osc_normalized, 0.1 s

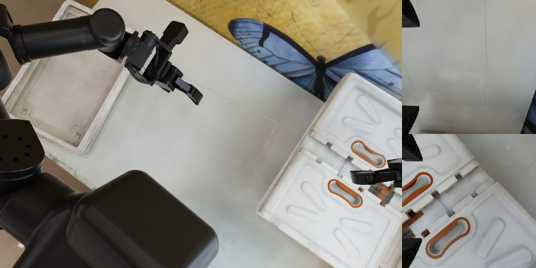R 429 -339 346, -6 23 -97, 73 -65 -21, 105. L 367 170 225, 7 -43 -90, 3 -90 43, 105. Camera 147 -29 1157, 16 10 -98, 55 -83 0

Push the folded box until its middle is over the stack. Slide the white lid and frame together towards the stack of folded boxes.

[-0.001, 0.045, -0.008, -0.010, -0.006, 0.046, -1.00, -0.022, 0.061, -0.017, 0.024, -0.011, 0.000, -1.00]
